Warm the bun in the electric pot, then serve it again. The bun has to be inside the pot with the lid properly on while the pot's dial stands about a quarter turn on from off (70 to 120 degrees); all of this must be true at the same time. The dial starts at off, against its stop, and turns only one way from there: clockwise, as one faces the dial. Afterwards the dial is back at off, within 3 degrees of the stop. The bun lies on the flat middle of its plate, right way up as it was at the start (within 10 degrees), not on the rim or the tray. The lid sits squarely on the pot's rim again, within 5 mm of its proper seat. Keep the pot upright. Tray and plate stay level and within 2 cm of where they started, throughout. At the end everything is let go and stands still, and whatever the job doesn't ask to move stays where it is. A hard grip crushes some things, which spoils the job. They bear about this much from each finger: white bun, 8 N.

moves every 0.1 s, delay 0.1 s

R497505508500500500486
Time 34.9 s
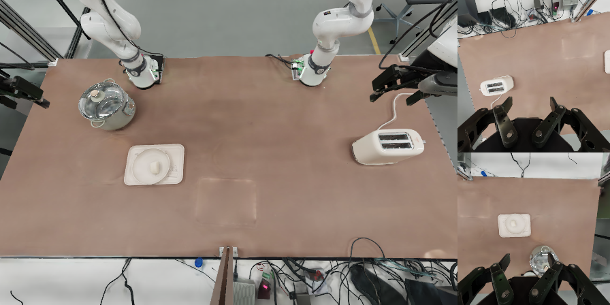C571 R357612323495600503400495495084e363567438 L606609321501600497401502513084e623568437

R493509515500500500486
R488516527500499499487
R483519537
R483519540498498499500
R482520545497497499500
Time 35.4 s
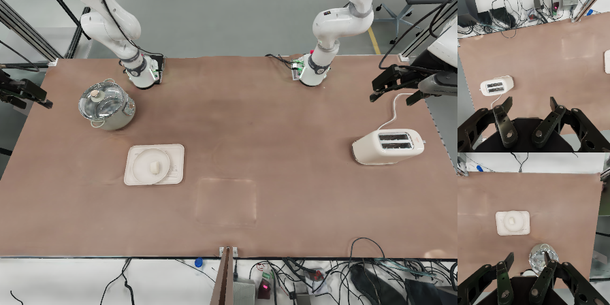C571 R354616328495600505400496496070e362566442 L606609321501600497401502513084e623568437

R483521547497497499500
R482523548497497499500
R481524548497497499500
R481524548497496499500
R481524547496496499500
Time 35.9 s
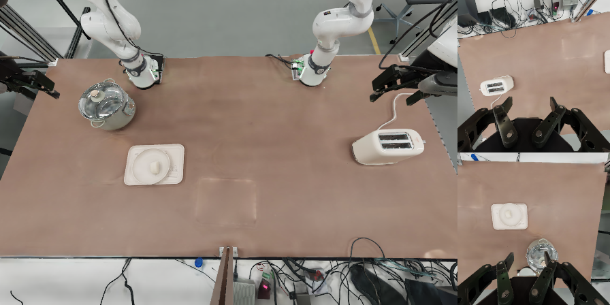C571 R348624342497600505400497494070e362565458 L606609321501600497401502513084e623568437

R481524547496497499500
R480524547496497500500
R480524546497497500500
R479524546497496501500
R478524545497496502500
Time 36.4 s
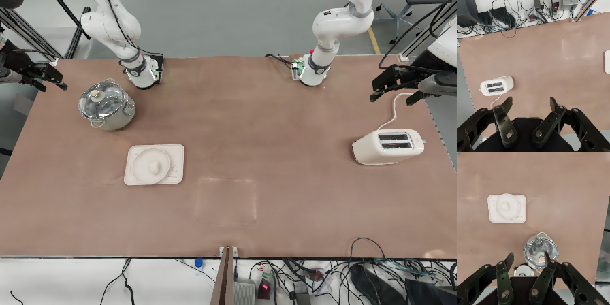C571 R342634357500600504400500493070e363567473 L606609321501600497401502513084e623568437

R477523545496496502500
R477523545496497502500
R477523546496497502500
R477523546496497502500
R478525544496496502500
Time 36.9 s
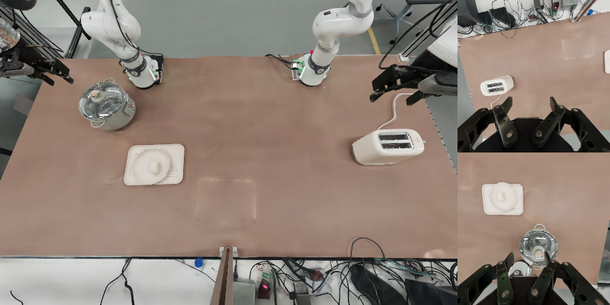C571 R335643372501600504400502491070e364571486 L606609321501600497401502513084e623568437

R479527542496496502500
R480528540496496502500
R482533535496497502500
R484537531496497503500
R486540527496497503500
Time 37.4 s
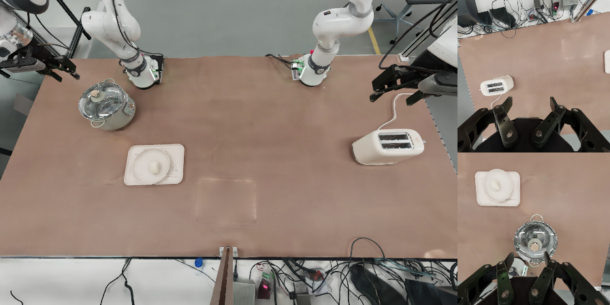C571 R329654386502600503401503490070e366576497 L606609321501600497401502513084e623568437

R489529520497497503500
R492527514497497503500
R492524509497498503500
R492524507497498503500
R492522507497498503500
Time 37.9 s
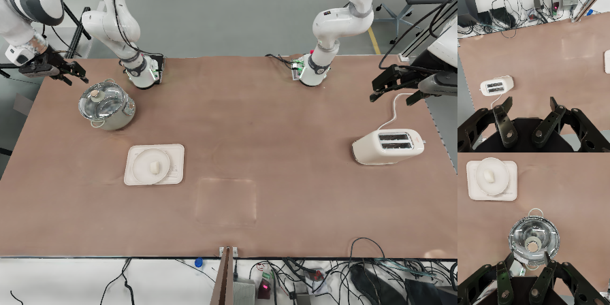C571 R328666391502600502401503489070e367579501 L606609321501600497401502513084e623568437

R492519507498498503500
R492512505498498503500
R492509504498498503500
R491508503498498503500
R491508503498498503500
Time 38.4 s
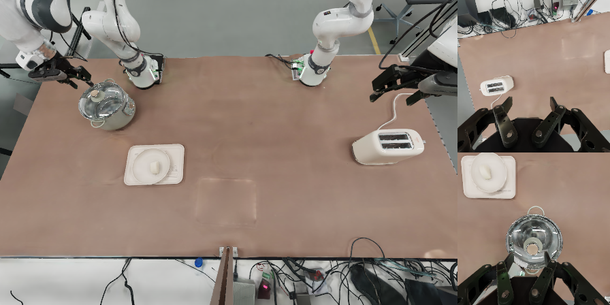C571 R328673392502600502401502489070e367579501 L606609321501600497401502513084e623568437

R491509503498498502500
R491510503498498502500
R491509503499498502500
R491506503499498503500
R491504503499498503500
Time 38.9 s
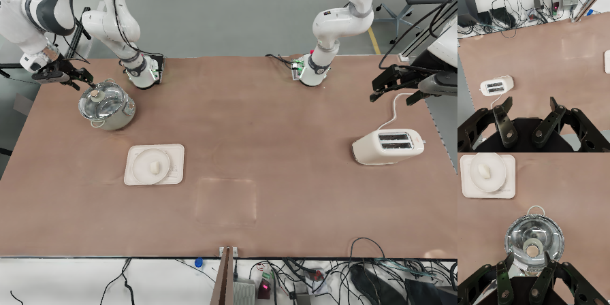C571 R328676392503600501401503489070e367579501 L606609321501600497401502513084e623568437

R490502502499498503500
R490501502499498503500
R490501502499498503500
R490501502499498503500
R492501502
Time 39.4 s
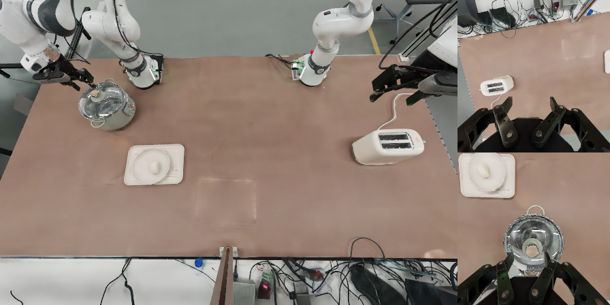C571 R327676392502600500401502488070e367579501 L606609321501600497401502513084e623568437

R495500502
hold
hold
hold
hold
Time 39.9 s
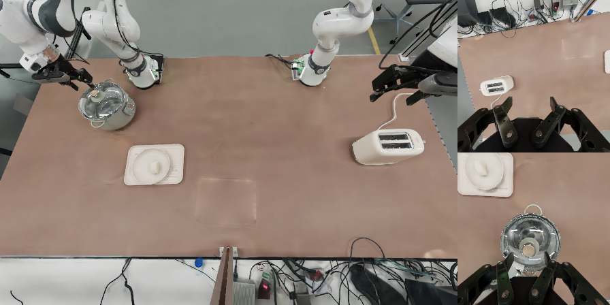C571 R325677393500600500401500487070e368579501 L606609321501600497401502513084e623568437

hold
hold
hold
hold
hold
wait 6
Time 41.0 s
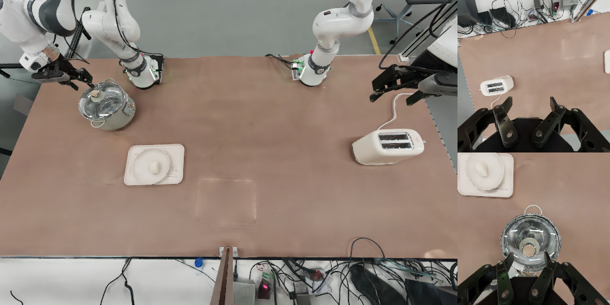C571 R325677393500600500401500487070e369579502 L606609321501600497401502513084e623568437

hold
R502507502
R503515505
R504522506
R504527506
R501527504
R499527502
R497524501
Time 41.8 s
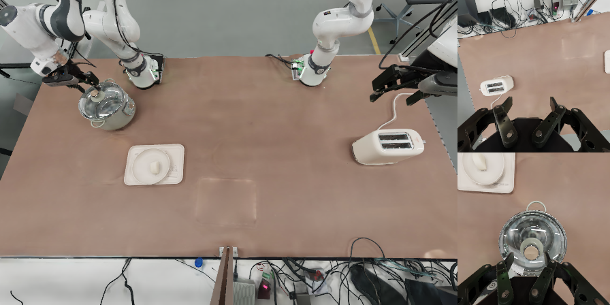C571 R328684395500600499401500485070e368579502 L606609321501600497401502513084e623568437

R496523501
R494517500
R493512500502502500500
R493508500503502500500
R493506499502502500500
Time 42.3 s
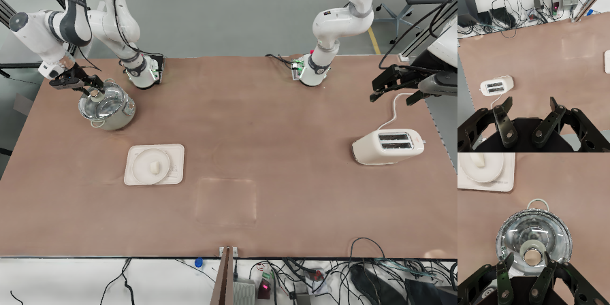C571 R329690395500600498401500485070e368579501 L606609321501600497401502513084e623568437

R493505499502502500478
R493504499502502500478
R493504500502502500479
R495503500502502500495
R497501499
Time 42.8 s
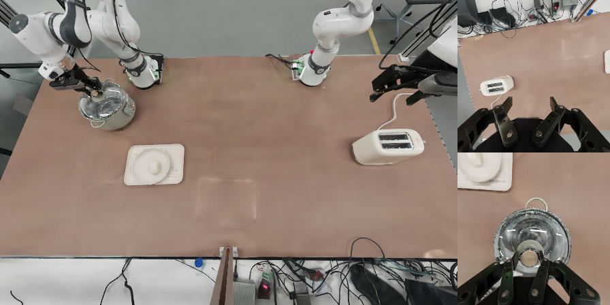C571 R327691395500600499401500486048e368578499 L606609321501600497401502513084e623568437

R498499498
R499498498
R500497498
R501498499
R501498499
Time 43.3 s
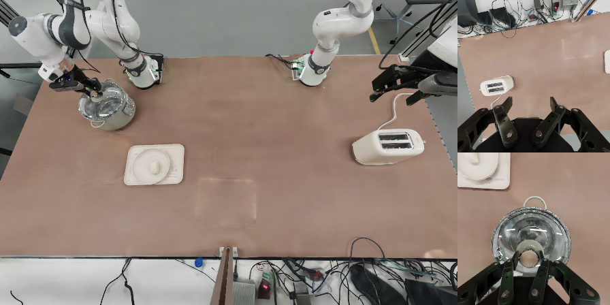C571 R326691395500600501401500487048e367576497 L606609321501600497401502513084e623568437

R502498499
R502498499499500500460
R502498500499500500460
R502499500500500500460
R502499500500500500460
R502499500500500500460
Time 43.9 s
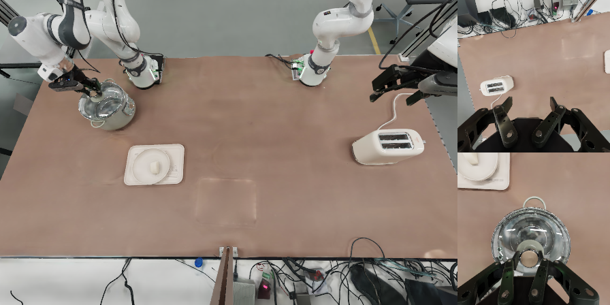C571 R326691395500600500401500487046e368576497 L606609321501600497401502513084e623568437

R502499500
R502499500
R502499500
R502499500
R502490500
R502482500
R506469499
R511458497
R525458492
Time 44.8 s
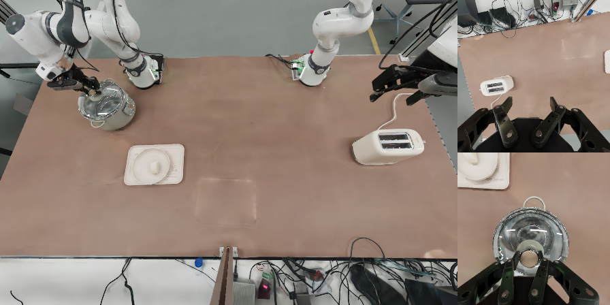C571 R326688395498600502401499487046e368577498 L606609321501600497401502513084e623568437

R538463489497500497490e493518527
R548470487498500497490e489515522
R539480491498500497490
R540486490499500497490
R542491490499500497490
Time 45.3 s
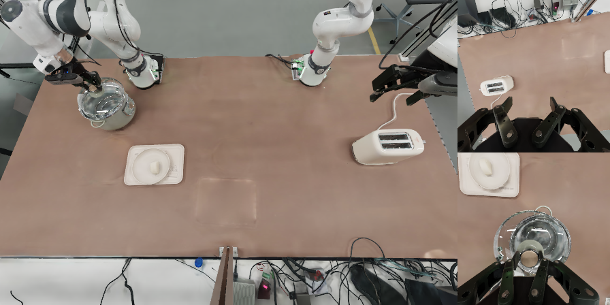C571 R337678392497600500401497487046e366582505 L606609321501600497401502513084e623568437

R548493488500500496490
R540494491500499497490
R542497490500499497490
R544499489500500497490
R549501487500500496490
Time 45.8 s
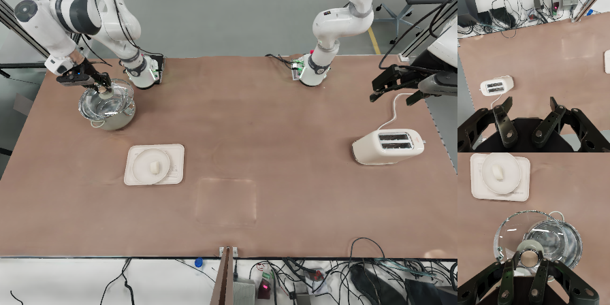C571 R351677388497600500401497487046e363582506 L606609321501600497401502513084e623568437

R540501488500500496490
R541504486500500497490
R543506483501500497490
R548508481501500497490
R541507483502500496490
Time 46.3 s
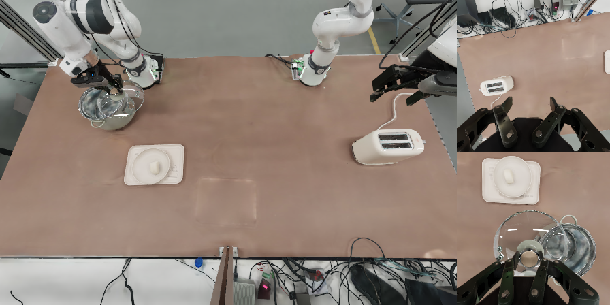C571 R365677386497600498401497487046e361580504 L606609321501600497401502513084e623568437

R542509483502500496490
R544510482502500496490
R549512480502501496490
R541510483502501497490
R538518484502500497490
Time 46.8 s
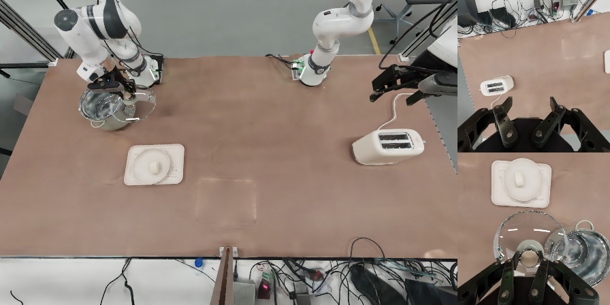C571 R379681382497600498401497487046e360575495 L606609321501600497401502513084e623568437

R536525485502500497490
R537533485502501496490
R530528488502501496490
R526534490503501496490
R522538491503501497490
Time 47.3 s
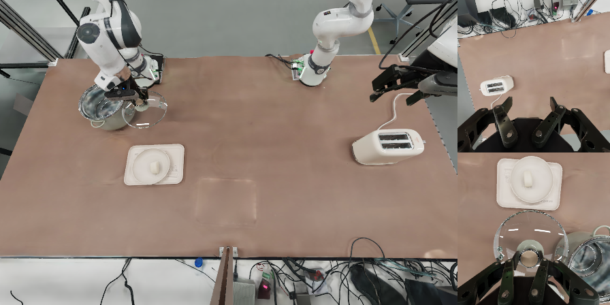C571 R389690379497600498401497486046e362570483 L606609321501600497401502513084e623568437

R521544491502501497490
R518538493502501497490
R515542496502501497490
R511542497502502497490
R509541498502502497490
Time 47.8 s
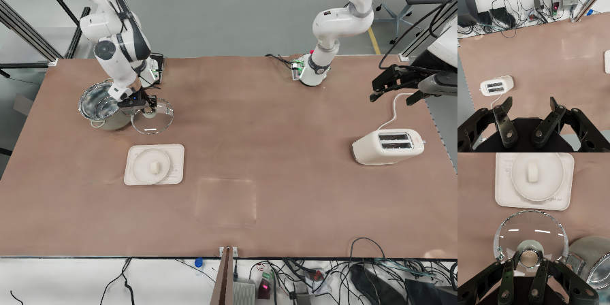C571 R394703376497600498401497485046e366566468 L606609321501600497401502513084e623568437

R507536499502502497490
R504532499502502498490
R503527498
R501523498
R500519497
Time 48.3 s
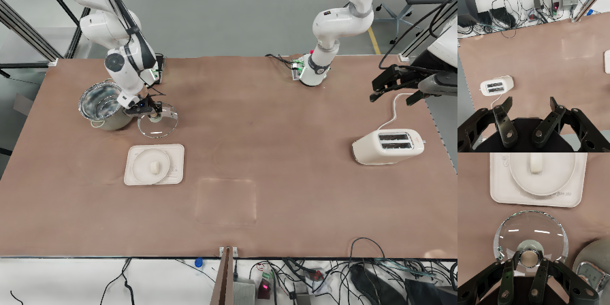C571 R396714377499600500401499486046e368565455 L606609321501600497401502513084e623568437

R498514497
R497513496
R497512496
R496513496
R496515496
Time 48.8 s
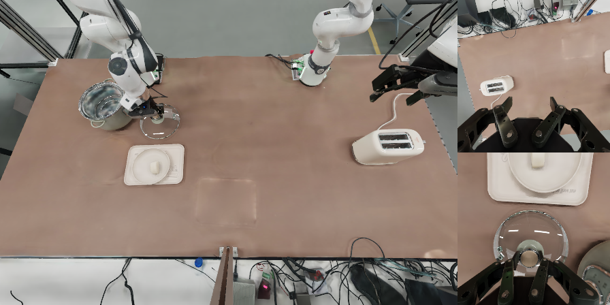C571 R397718377500600500401500486046e369565450 L606609321501600497401502513084e623568437

R495514496
R494512496
R494509496
R494506496
R495505495
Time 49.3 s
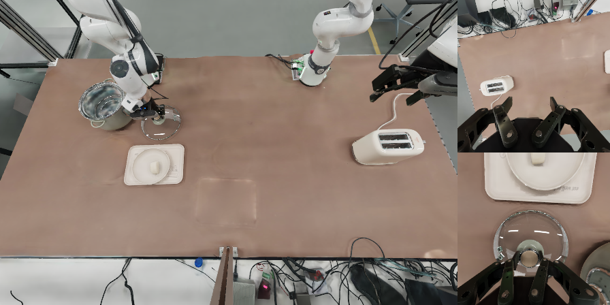C571 R397720377500600501401500487046e370566446 L606609321501600497401502513084e623568437

R495504495
R496504496
R497504497
R499503498
hold
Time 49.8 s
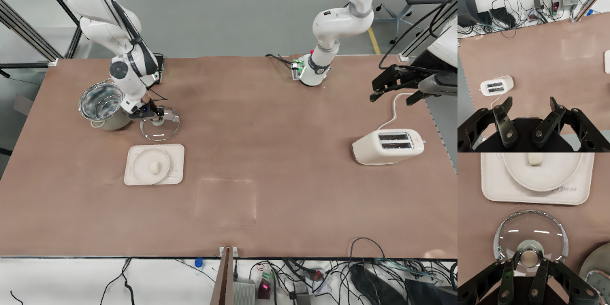C571 R396721376499600500401500487046e370566445 L606609321501600497401502513084e623568437

hold
hold
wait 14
R500501501
R500503501
R500505501
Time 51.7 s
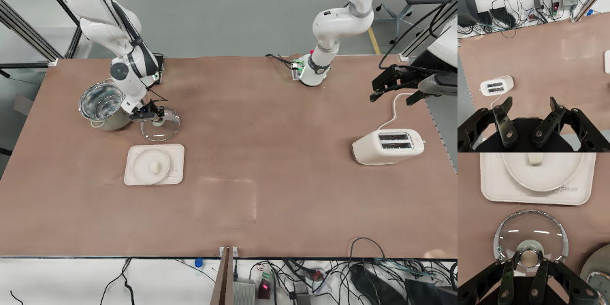C571 R396722376500600501401500487046e370566443 L606609321501600497401502513084e623568437

R500507501
R500509502
R500511502
R500511502
R500511501
